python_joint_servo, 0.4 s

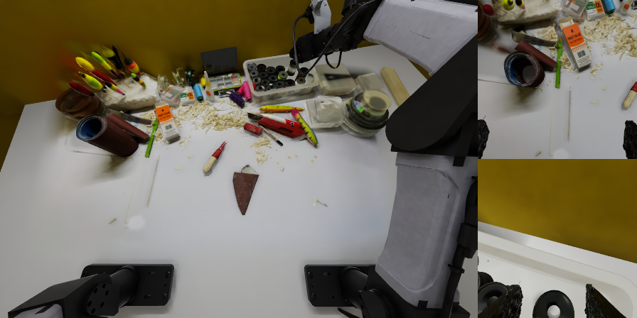R joints -2 152 136 -29 -23 -21, 669 -202 79, 66 38 -65, 49 -87 -1, 45. L joints 12 76 98 -83 6 10, 275 293 319, 48 0 -88, 0 -100 0, 94. Camera 158 0 396, 34 0 -94, 0 -100 0
right.servo_j([-0.034, 2.657, 2.376, -0.511, -0.407, -0.373])
right.gripper.move(0.045)
left.servo_j([0.213, 1.329, 1.710, -1.452, 0.110, 0.175])
left.gripper.move(0.094)

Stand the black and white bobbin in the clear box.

right.servo_j([-0.042, 2.393, 2.189, -0.578, -0.418, -0.375])
right.gripper.move(0.046)
